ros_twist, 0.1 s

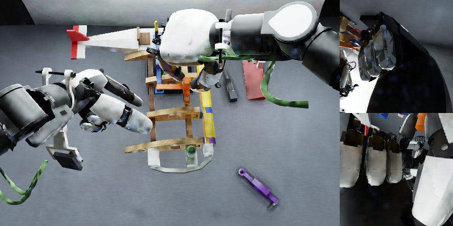R 524 20 147, -41 25 -88, -51 -86 -1, 13, tips 38 91 67, 40 53 73, 25 72 4, 40 72 -9, 54 69 -26. L 460 110 132, 13 -98 -17, 77 20 -61, 88, tips 22 -127 72, 28 -15 77, 17 -69 6, 31 -69 -8, 46 -70 -20. Camera 169 52 745, 44 0 -90, 0 -100 0

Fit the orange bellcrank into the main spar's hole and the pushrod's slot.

right_twist: {linear: {x: 0.001, y: 0.000, z: -0.009}, angular: {x: 0.00, y: 0.00, z: 0.00}}
right_gripper: {position: 0.000}
right_thumb: {thumb_x: 0.000, thumb_y: 0.000, thumb_z: 0.000}
right_index: {index_x: 0.000, index_y: 0.000, index_z: 0.000}
right_middle: {middle_x: 0.000, middle_y: 0.000, middle_z: 0.000}
right_ring: {ring_x: 0.000, ring_y: 0.000, ring_z: 0.000}
right_little: {little_x: 0.000, little_y: 0.000, little_z: 0.000}
left_twist: {linear: {x: 0.000, y: 0.000, z: 0.000}, angular: {x: 0.00, y: 0.00, z: 0.00}}
left_gripper: {position: 0.093}
left_thumb: {thumb_x: 0.000, thumb_y: 0.000, thumb_z: 0.000}
left_index: {index_x: 0.000, index_y: 0.000, index_z: 0.000}
left_middle: {middle_x: 0.000, middle_y: 0.000, middle_z: 0.000}
left_ring: {ring_x: 0.000, ring_y: 0.000, ring_z: 0.000}
left_little: {little_x: 0.000, little_y: 0.000, little_z: 0.000}
